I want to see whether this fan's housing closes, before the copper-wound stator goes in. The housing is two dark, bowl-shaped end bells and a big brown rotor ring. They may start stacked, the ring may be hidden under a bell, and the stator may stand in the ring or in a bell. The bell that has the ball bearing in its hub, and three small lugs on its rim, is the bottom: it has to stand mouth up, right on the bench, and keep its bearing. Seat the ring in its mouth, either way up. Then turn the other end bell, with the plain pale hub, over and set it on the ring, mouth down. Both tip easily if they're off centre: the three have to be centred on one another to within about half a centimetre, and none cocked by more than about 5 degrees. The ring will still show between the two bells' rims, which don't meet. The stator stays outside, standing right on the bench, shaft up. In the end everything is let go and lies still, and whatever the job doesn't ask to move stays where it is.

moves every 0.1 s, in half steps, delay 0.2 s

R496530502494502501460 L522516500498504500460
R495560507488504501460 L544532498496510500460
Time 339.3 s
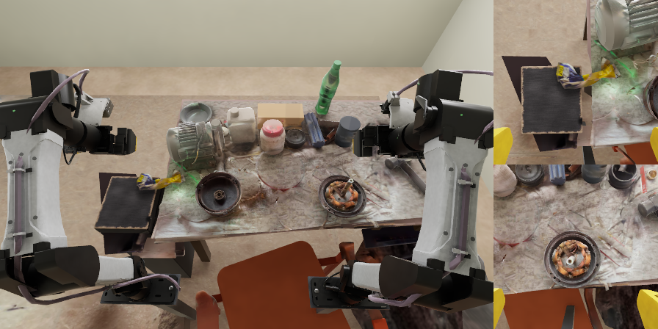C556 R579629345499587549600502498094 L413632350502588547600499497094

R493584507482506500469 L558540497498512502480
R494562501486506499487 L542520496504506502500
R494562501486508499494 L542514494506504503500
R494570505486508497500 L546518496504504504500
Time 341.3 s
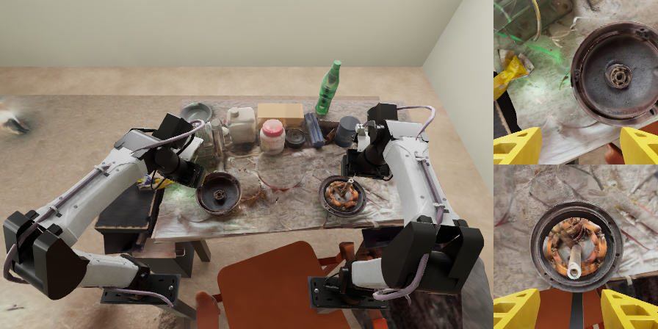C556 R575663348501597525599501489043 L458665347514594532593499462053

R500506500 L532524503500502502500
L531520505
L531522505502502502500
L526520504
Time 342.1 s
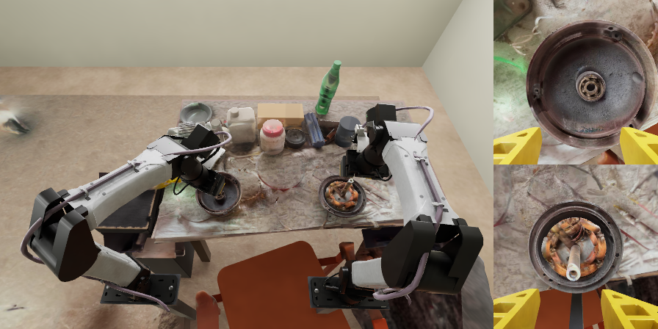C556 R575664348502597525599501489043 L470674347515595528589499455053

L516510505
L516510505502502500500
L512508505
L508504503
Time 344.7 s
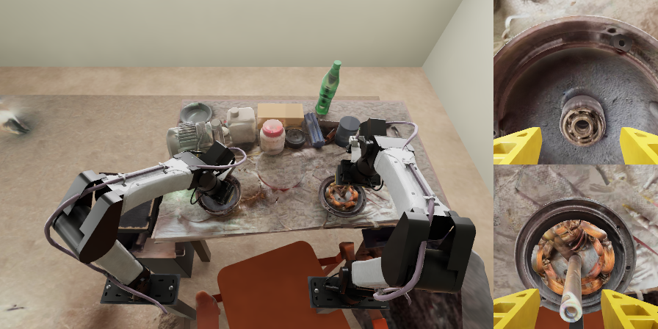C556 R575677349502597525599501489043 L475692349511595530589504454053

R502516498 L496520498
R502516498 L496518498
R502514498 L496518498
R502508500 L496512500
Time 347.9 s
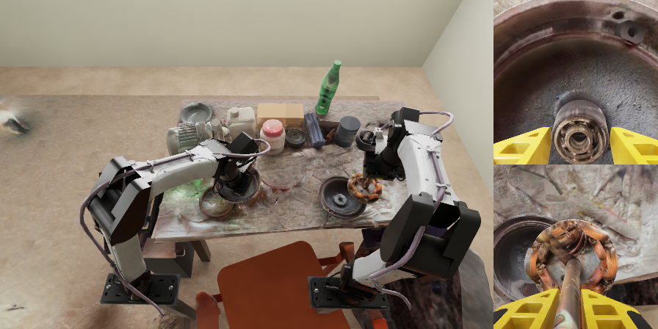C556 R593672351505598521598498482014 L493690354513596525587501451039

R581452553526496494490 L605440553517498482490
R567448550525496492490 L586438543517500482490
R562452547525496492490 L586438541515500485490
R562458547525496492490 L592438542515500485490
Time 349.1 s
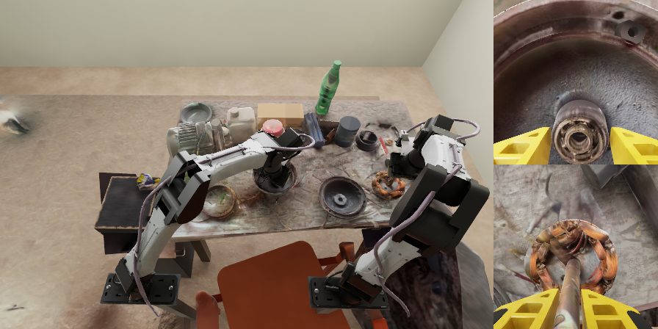C556 R615682357508596525598497481014 L522698364514596525586501449039

R504456526518496496490 L534444521517498484490
R504452526518496496490 L534446523517498482490
R504454526518496496490 L530450519515498485490
R504452526518496496490 L523460514513500489490
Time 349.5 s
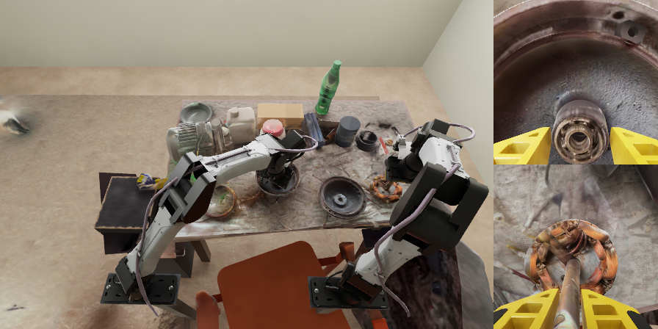C556 R614685357507597524598497481014 L524699365515595526586500449039

R504452526518496496490 L519466512511500489490
R504452526518496496490 L519468512511500491490
R504454526518496496490 L521462512511500491490
R504454526518496496490 L521454512511500489490
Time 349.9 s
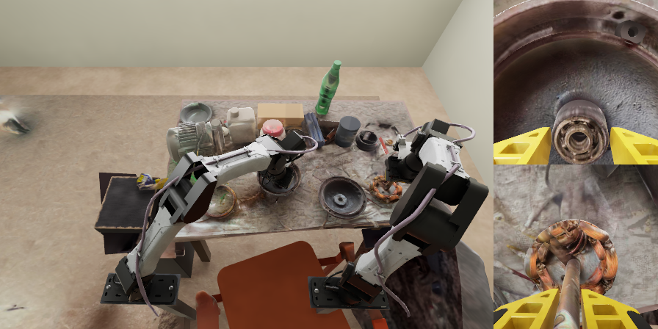C556 R614685357507597524598497481014 L525701365516595526586500449039

R504454526518498496490 L521450512513500489490
R506454524518498496490 L521450512511500489490
R506454524518498494490 L519450510511500489490
R506454524518498494490 L519450510509500489490
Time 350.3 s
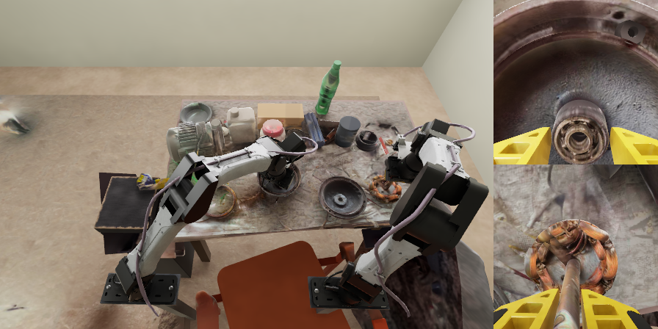C556 R614685357506597524598498481014 L525702366516595527586500449039

R506454524516498495490 L519450510509500489490
R506454522516498495490 L519450510509500489490
R506454522516498495490 L519450510509500489490
R506454522516498495490 L519456510509500489490
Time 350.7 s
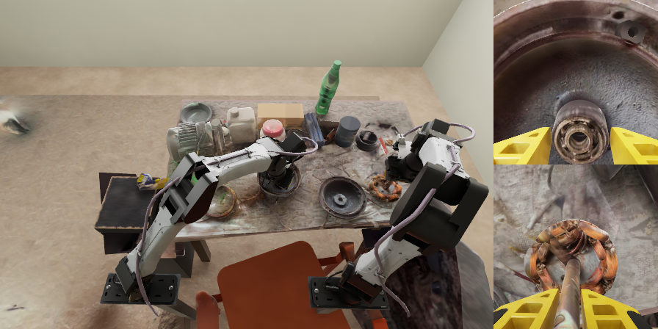C556 R614685357506597525598498482014 L525702366515595527586500449039

R506454522516498495490 L519462510507500491490
R506454522516498495490 L517466509507500491490
R506456522516498495490 L517470509507500491490
R508456519516498495490 L517476509505500493490
R508460517514498495490 L517480507505500493490
R507462515512500495490 L517484507506500495490
R507464515512500495490 L515490507
R507466515512500495490 L515494507
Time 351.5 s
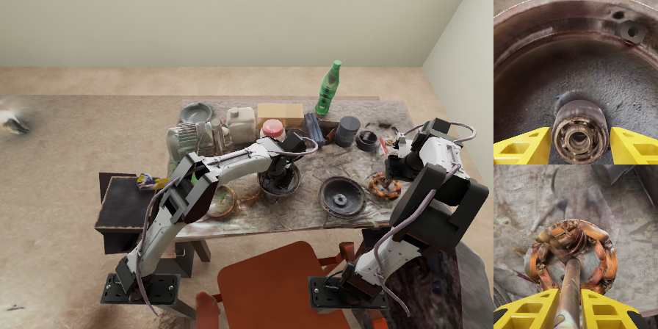C556 R614683358506596526598499482014 L525702366515595527586501449039

R507466513512500495490 L512500505502500496490
R507466513510500495490 L512506503
R507466513510500495490 L510508503500500498490
R507466513512500495490 L510514501
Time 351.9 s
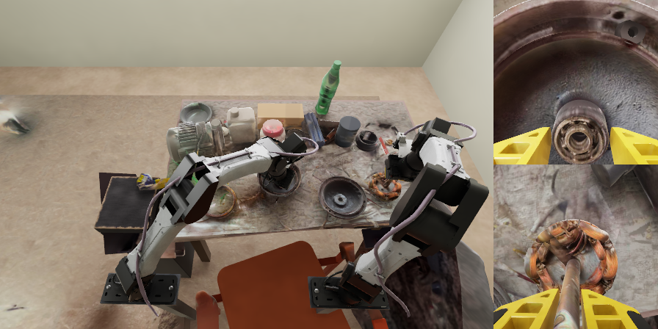C556 R614683358506596527598499482014 L525702366515595528586501449039

R507468513510500495490 L510518501498500500490
R507468511510500495490 L508522501
R507468513510500495490 L500500500500500500490
R507468513510500495490
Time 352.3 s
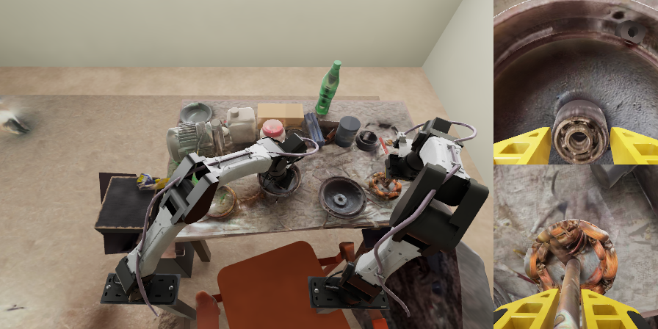C556 R614683358506596527598499482014 L525702366515595529586502449039

R507468513510500495490
R507468511510500495490
R507474511508500497490
R505484510506500497490
R505490508
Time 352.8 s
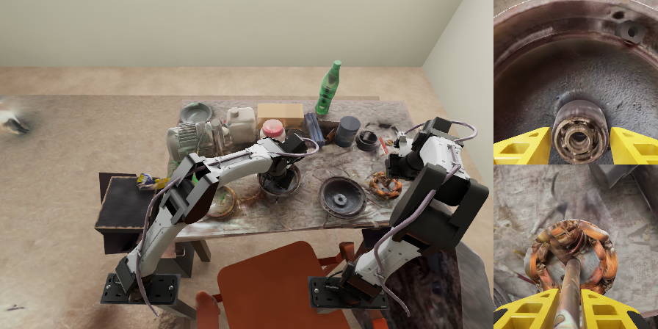C556 R614682359507596528598498482014 L525702366515595529586502449039

R503498506502500500490
R503504506500500502490
R503506506
R503512506498500502490
R502518504496500502490
R502520504
R502526504494500505490
R502532504492500505490
R502534502492500505490
R502532502492500505490
R502530502492500505490
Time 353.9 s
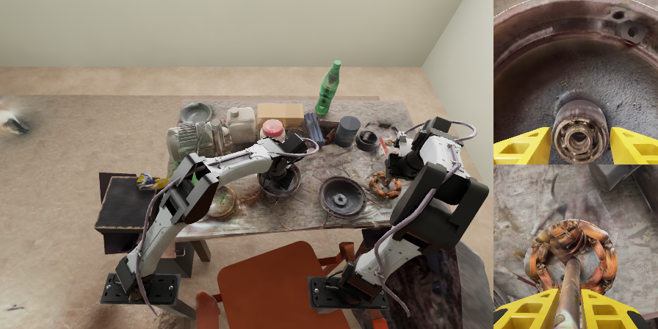C556 R614684359505596526598499482014 L525702366515595529586502449039

R502532502492500505490
R502532502492500505490
R502532502492500505490
R500534502490500505490
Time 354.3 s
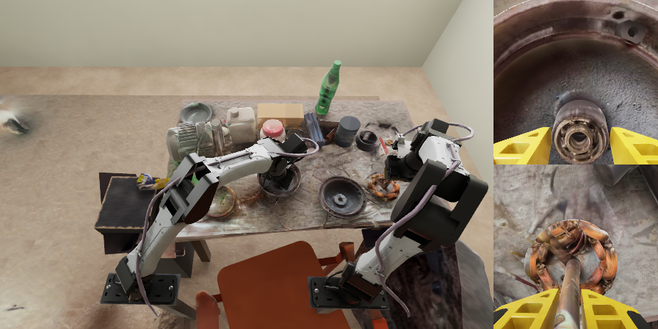C556 R614686359504597525598500482014 L525702366515595529586502449039

R500540500491500507490
R500500500500500500490
R500500500
hold
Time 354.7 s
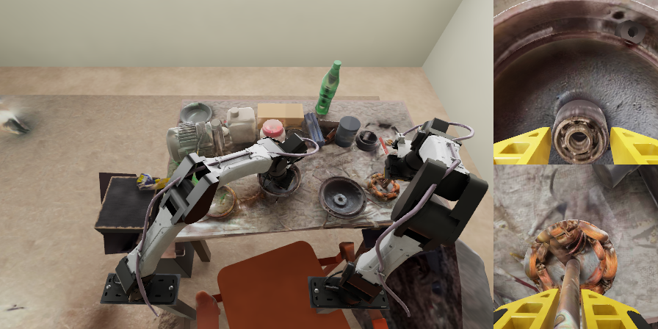C556 R614686359504597525598500483014 L525702366515595529586502449039

hold
R500508500498500502490
R500514498
R500516498496500502490
R498522498494500505490
R498528496492500505490
R498530496490500505490
R497536494491500507490
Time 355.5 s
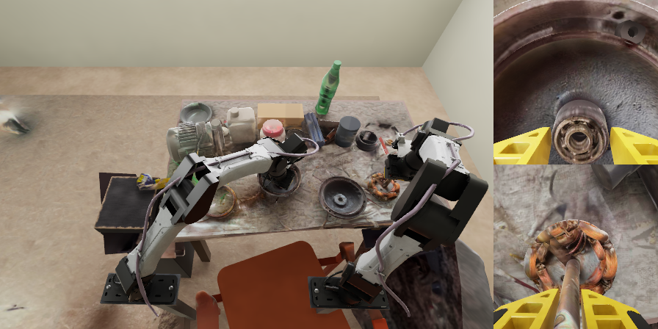C556 R615686360504597525598500483014 L525702366515595529586502449039

R500500500500500500490
hold
hold
hold
R500508500
R500514498496500502490
R500516498
R500522498494500503490
R498528496492500505490
R498530496492500505490
R498536496490500505490
R497542494489500507490
R500500500500500500490
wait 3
R500502500500500500528 L500500500500500500514
R500502500500500500528 L500502500500500500510
R498486496498500500521 L500484500500500500509
R491488485490500505500 L500462500
R488472479487500507500 L498426500
R490452479487500507500 L505392506506500495500
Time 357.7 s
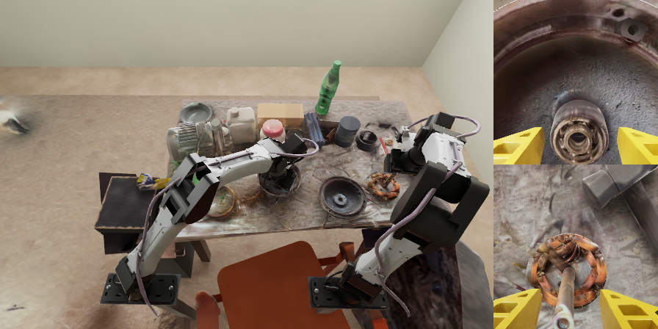C556 R616678362507595531598498483041 L524703365513595527586502449049

R486444479497498512500 L482396504507496493500
R482450479505498516500 L456412498509494493500
R478468476506496522500 L437422487508492495500
R476474474508494525500 L425424493509488493500
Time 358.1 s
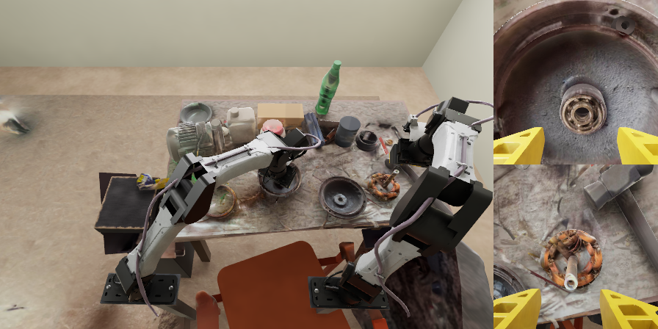C556 R615664361505594534599500483041 L522696363511596525586504449049

R474474474510492527500 L417430497511486493500
R470474475511492529500 L411440494512486495500
R468468479515490531500 L409444492512486497500
R468466481515490531500 L409446492512486499500
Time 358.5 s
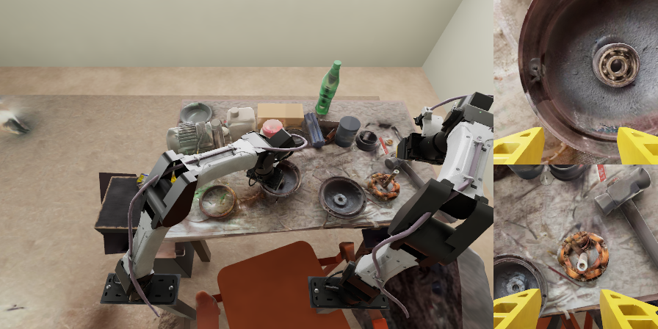C556 R612653357497590544599510486041 L510692359510596525588503453049

R468468483515490531500 L411448494512486499500
R468466483515490531500 L409448496512486497500
R468466483517490533500 L407450494512486497500
R471466487517490533500 L409452494512488499500
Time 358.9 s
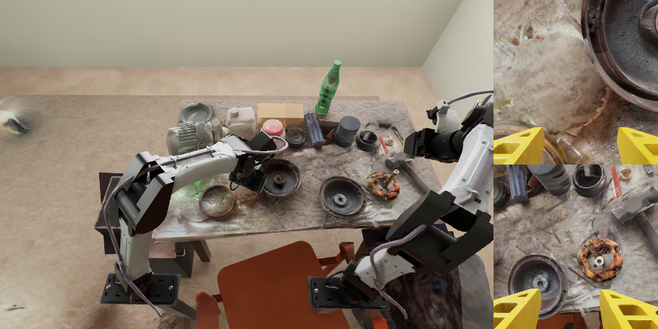C556 R609641354487583555597521492041 L496690356507596526591505458049

R477488494508492527500 L411454492512488499500
R484512499502494520500 L411458492512490501500
R490530501493496517500 L415460493512490501500
R496538498489498517500 L438462499512494501500
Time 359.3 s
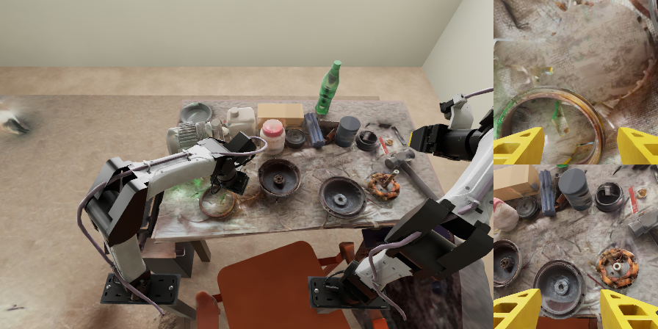C556 R606632353479575563596529498041 L482688352505596527594505465049

R498540498489498515500 L448464501512496501500
R500540498489500515500 L450468498512498501500
R500542498487500515500 L450470498512496501500
R500542498487500515500 L456468502512498501500
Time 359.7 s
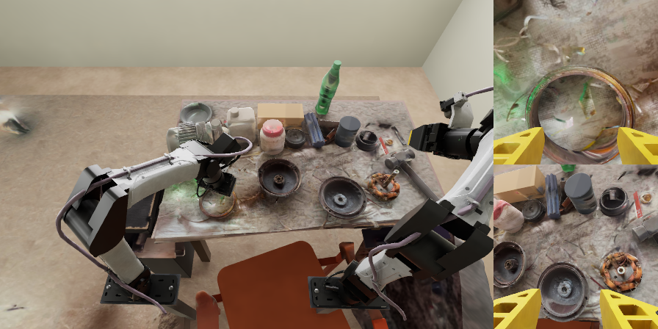C556 R605631353478574564596529500041 L474687350503596527595506469049

R500542498487500515500 L462468503512498501500
R500542498487500513500 L466470503510498501500
R500542498487500513500 L468472503510498501500
R500542498487500515500 L468472503510498501500
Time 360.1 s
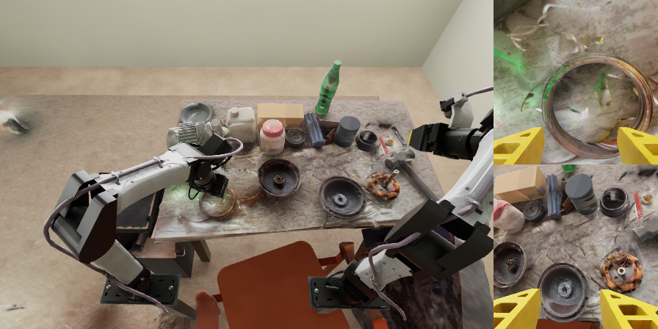C556 R605631353478574564596529500041 L469686350503596528595506470049

R500542498487500513500 L468474501510498501500
R500542498487500513500 L470472501510498501500
R500542498487500513500 L476474502510500501500
R500542498487500513500 L482474504510500501500
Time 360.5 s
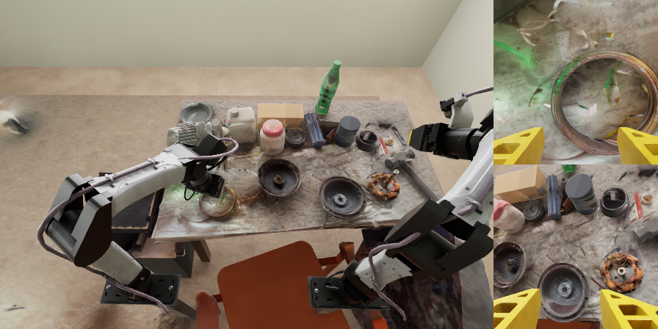C556 R605631353477574564596529500041 L466686349502596529596506472049

R500542498487500515500 L484476505510500501500
R500542498487500513500 L484476505510500501500
R502540500489500513500 L484476505510500501500
R502538500489500513500 L484474505510500501500
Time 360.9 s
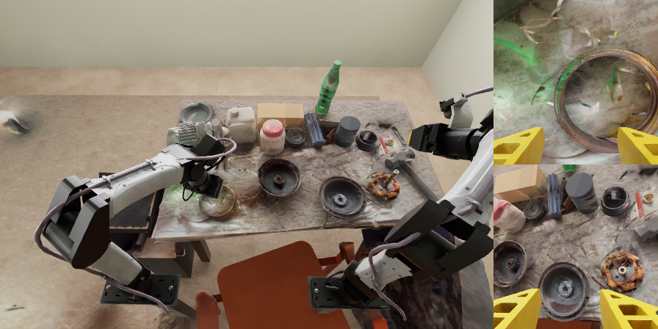C556 R605632353477574563595530500041 L466685349502596529596506472049

R502540500489500513500 L485474507510500501500
R502538500489500513500 L487474507510500501500
R502538500489500511500 L487474507510500501500
R502538500489500511500 L487474507510500501500
R502538500489502511500 L487474507510500501500
R502538500489502511500 L487474507510500501500
R502538500489502511500 L488478505508500501500
R502536500489502511500 L490486503
R502536500489502511500 L494496501
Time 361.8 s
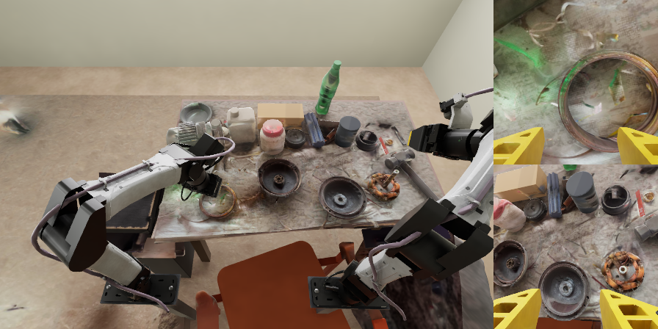C556 R605632352477574563595530500041 L465683350502595532596507472049

R502530500491502511500 L496498498
R502526500491502509500 L496498498
R502526500491502509500 L496498498
R502526500491502509500 L496500498
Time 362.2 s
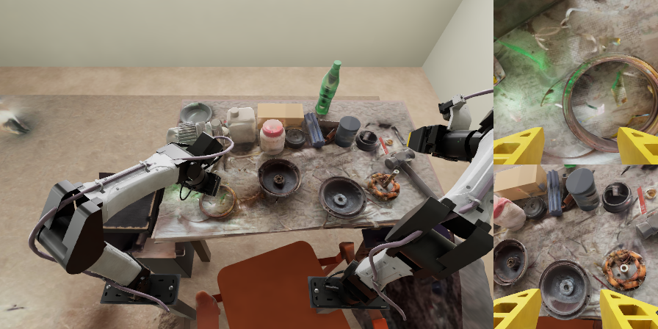C556 R605633352476574562595532499041 L464682350502594533596508471049

R502526500493502509500
R502524500493502509500 L498498498
R502520500493502507500
R502516500495502507500
R500516500494502505500
R500514498494502505500
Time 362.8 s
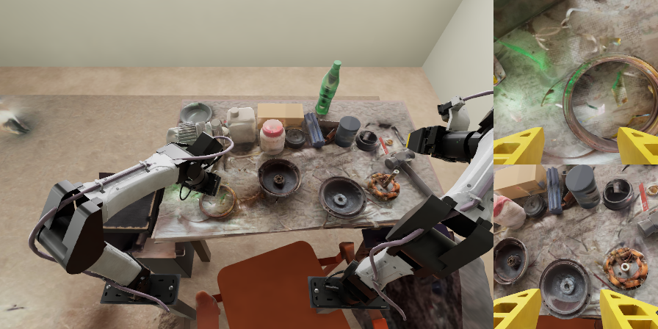C556 R605635353475575561594533499041 L464682350502594533596508471049

R500514498494500505500
R502514500494500505500 L484526501500500502484
R502514500494502505500 L472552504502500504484
R502512500 L468560503501500506493
R502512500 L476560498499502506500
R502512500 L486556503
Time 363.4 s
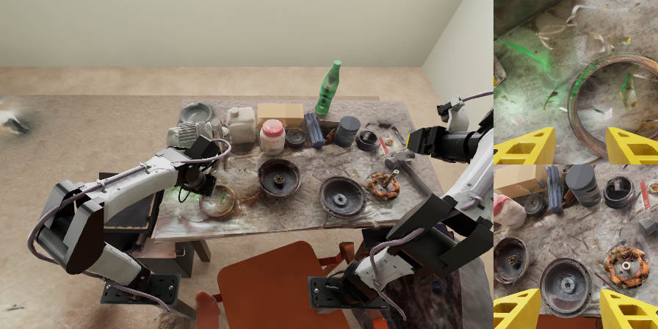C556 R605635352474575561594534499041 L461688350501594534596509473034

R502512500 L488556499
R502512500 L490548497494502505500
R502512500 L493546495494500505500
R502512500 L498542498
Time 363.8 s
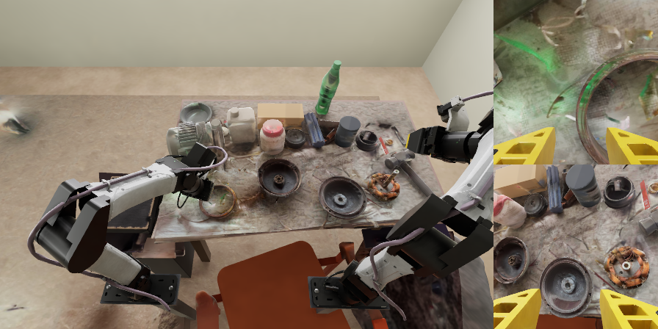C556 R605635352474575561594534499041 L459694351501594535596510472034

R502510500 L496542496496500504500
R502506500 L496540496494500505500
L496538496494500505500
L498538496
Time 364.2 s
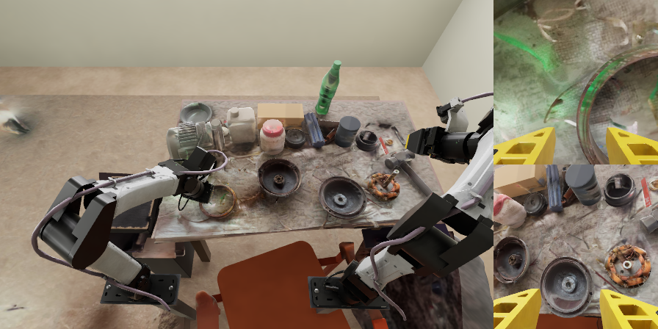C556 R605636353473575560594535498041 L459698351500593536595510472034

L498538496
L495534494
L495528494
L498522496
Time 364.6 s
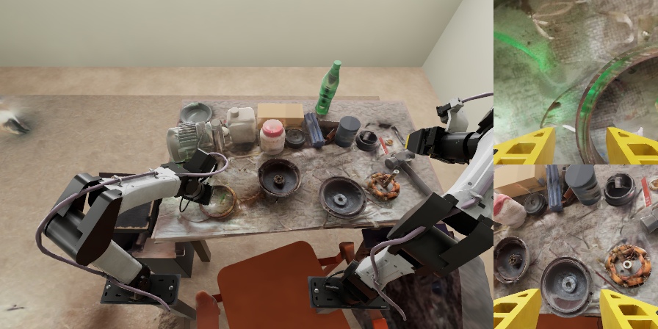C556 R605636353473575560594535498041 L459700351500594535595511472034

L498520498
L498520498
L498520498
L498520498
L498520498
L498520498
L498520496
L498516496
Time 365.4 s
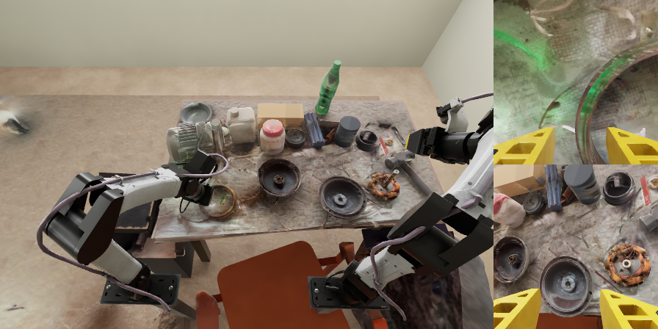C556 R605636352473576559594535497041 L458701351500594535595511472034

L500508498
L500504500
L500504500
L500504500
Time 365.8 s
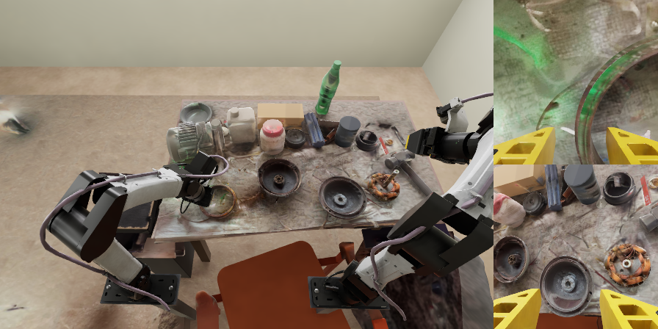C556 R605636352473576559594535497041 L458703351499594534595511472034

L500504500
L500504500
L500504500
L500504500
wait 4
L500500500500500500466
L500500500500500500466
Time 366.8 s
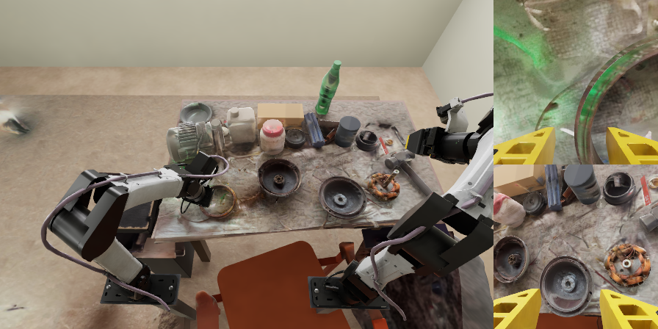C556 R605636352473576559594535497041 L458703351499594534595511472034

L498500500500500500489
L502500496498500498489
L502500496500500498489
L502500496
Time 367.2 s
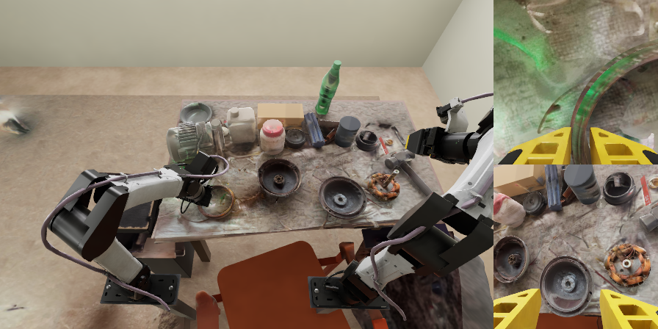C556 R605636352473576559594535497041 L458703351498594534595512471011

L502500496
L504472502501500494490
L509442507505500492490
L511404509505500490490
L522370518509500485490
L564354549518502478490
L571378556524502476490
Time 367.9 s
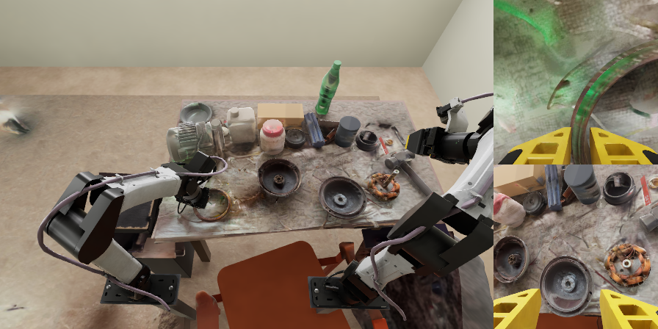C556 R605636352473576559594535497041 L454699346493596526594515471011

L589390554520502476490
L596424538512502481490
L612438542511504483490
L614452544511502483490
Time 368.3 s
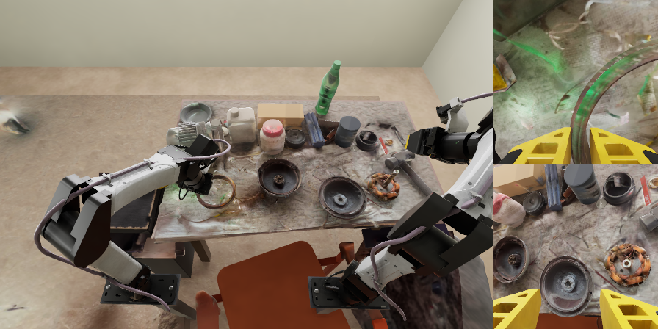C556 R605636352473576559594535497041 L463686354498595532595512470011

L585458531509500485490
L583456531509498485490
L591452534511498485490
L610450543513500485490
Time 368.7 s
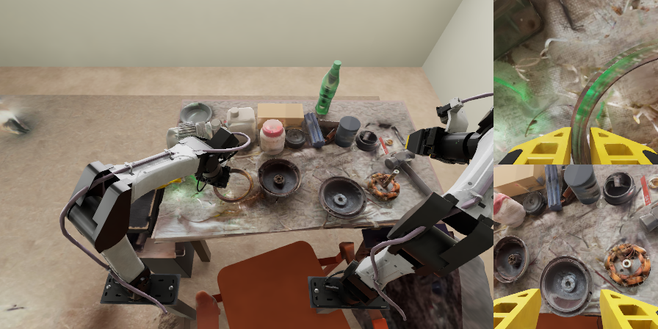C556 R605636352473576559594535497041 L474686358500595532594511468011

L585452533511500485490
L583452531511498485490
L587450534511498487490
L608450541511500485490
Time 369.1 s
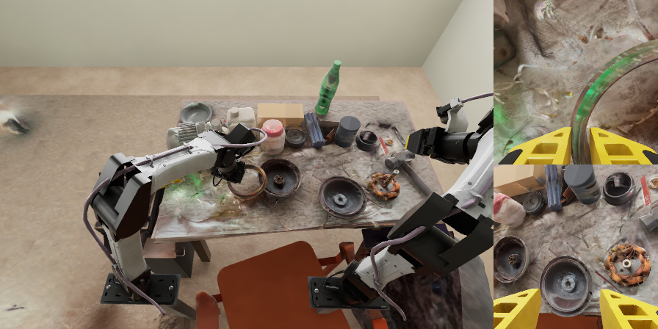C556 R605636352473576559594535497041 L485686362501595532594510467011

L589450528511500485490
L585450527511500485490
L583448527511500485490
L589448530513500485490
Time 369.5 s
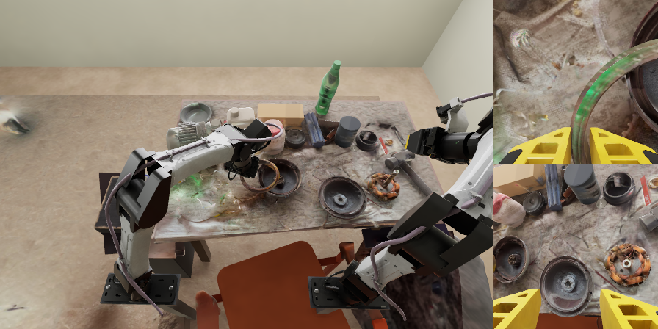C556 R605636352473576559594535497041 L495686366502594533594510466011

L582450525511500485490
L566450516509500487490
L551458514511498485490
L543466512511498485490
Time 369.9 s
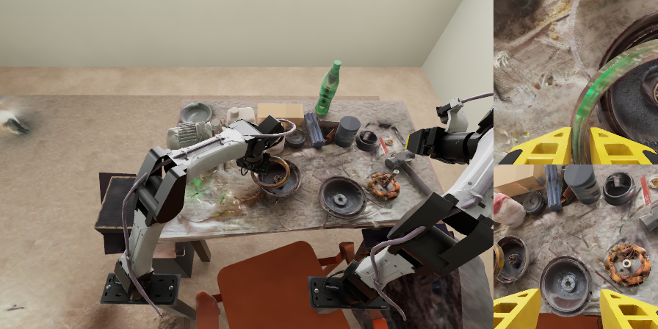C556 R605636352473576559594535497041 L504686370503594533593509465011

L541470510511498487490
L541474508509498487490
L541474508509500487490
L543468510511500485490
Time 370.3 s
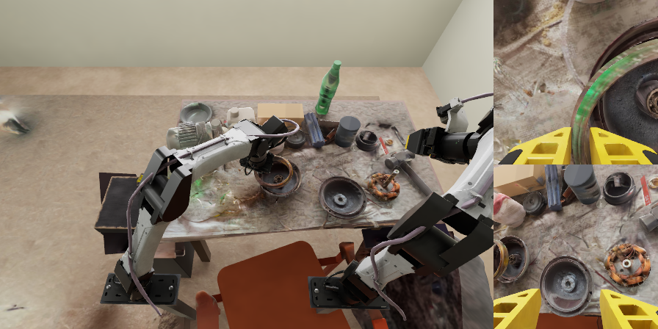C556 R605636352473576559594535497041 L506689370503594533593510465011

L543464510513500485490
L541464508511500485490
L539464505509500487490
L534464503509500487490
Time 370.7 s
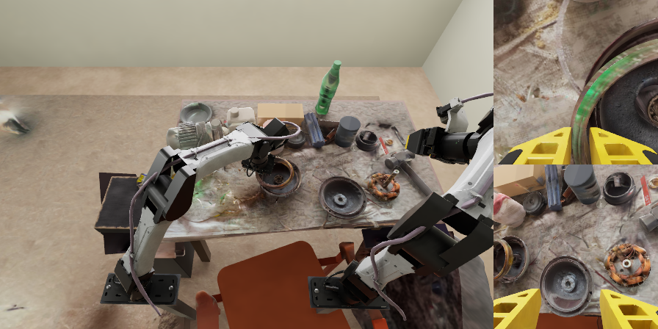C556 R605636352473576559594535497041 L508690371504594534593509465011

L535460505509498487490
L533458505509498487490
L533456505509498487490
L533456505509500487490
